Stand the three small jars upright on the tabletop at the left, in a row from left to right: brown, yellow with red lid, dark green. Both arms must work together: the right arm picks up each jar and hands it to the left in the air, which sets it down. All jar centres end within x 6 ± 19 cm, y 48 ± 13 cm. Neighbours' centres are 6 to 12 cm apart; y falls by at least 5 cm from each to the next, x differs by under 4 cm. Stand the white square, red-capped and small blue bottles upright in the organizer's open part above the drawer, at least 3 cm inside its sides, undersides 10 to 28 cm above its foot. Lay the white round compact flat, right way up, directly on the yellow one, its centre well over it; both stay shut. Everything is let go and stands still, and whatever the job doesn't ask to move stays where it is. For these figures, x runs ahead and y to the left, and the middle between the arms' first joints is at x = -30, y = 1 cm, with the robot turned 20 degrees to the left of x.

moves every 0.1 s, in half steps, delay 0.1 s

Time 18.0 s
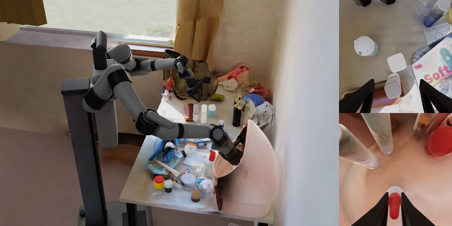C534 R575787570541585533563500422015e476711543 L540783700546588489475501403057e443741721

L502496498
hold
hold
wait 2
R500498500500502500532 L502504498500496500500
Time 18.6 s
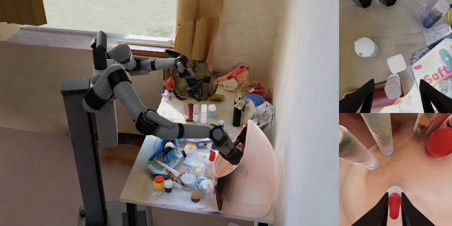C534 R575787570541585534563500423015e476711543 L541783700546588489475501403057e443741721

R500498500500502500532 L504510499500492502500
R500498500500502500526 L505522495500484502500
R500498500500500500507 L506530499500476500500
L501528494498484502500
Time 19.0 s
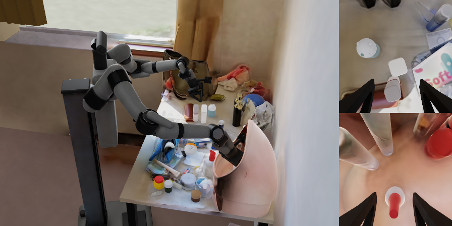C534 R575787570542584534563500422045e476711543 L542784700548588493482502402057e445744718

R496494497 L501530490495494503500
R494490497 L506528499500494502500e505524477
R493488495 L512530502500494500500e508528471
R493490491 L509526491
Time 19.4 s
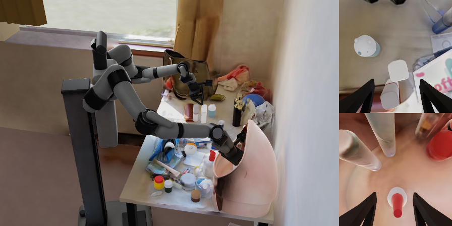C534 R575786571542584535564500423045e475711543 L543788700547588496488501401057e446750713

R492486487 L504528501
R488478486 L510526503
R486472484 L512526500e506510485
R486474484 L514520500e507514481
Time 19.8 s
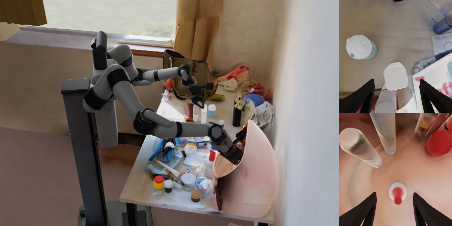C534 R573783570541584535564501423045e474708541 L545794699547588495489500401057e447752710

R484476484 L510514499
R482478487 L502518502
R482476485 L501516504
R484474486 L506514503
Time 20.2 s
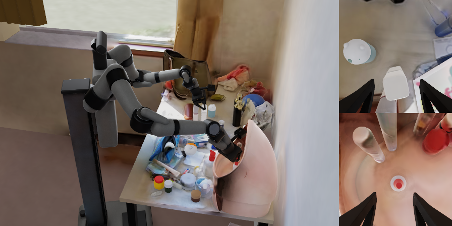C534 R570778568542584535564501423045e471705538 L547796699547588495489500401057e448753708

R488480486 L504512499
R483484489 L502506500500498500492e502512486
R477486495 L504502501500498498492e500512486
R473482494 L500502500500498500484
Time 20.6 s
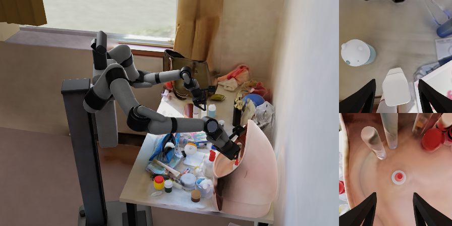C534 R568774567542584535564500423045e468702536 L548797699547588495490500401054e448754707

R475480490 L498504502500500500484
R475480490 L498502502502500500484
R475484492 L500502502502500500484
R473484494 L500502502500500500484
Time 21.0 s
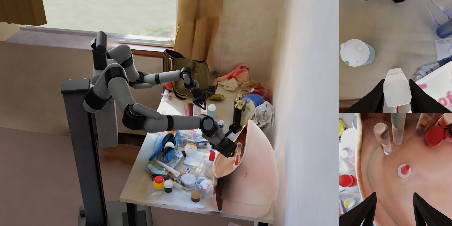C534 R563770567542584535564501423045e465698534 L548798698547588495490500400030e448755706

R479488495 L498502502500500500484
R479486495 L498502502500500500492e499508492
R474486498 L500500502500500500492e499510490
R472484498 L500502500500498500492
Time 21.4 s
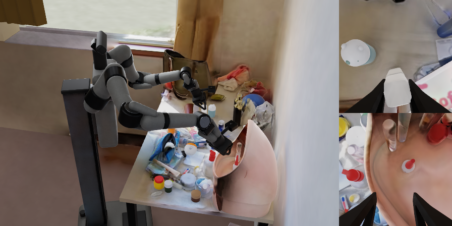C534 R559768567542584535564500423045e461695532 L548798699547588495490500401029e448755706

R479486495
R480488499500498500500
R475490506502496498500
R472490510502496498500
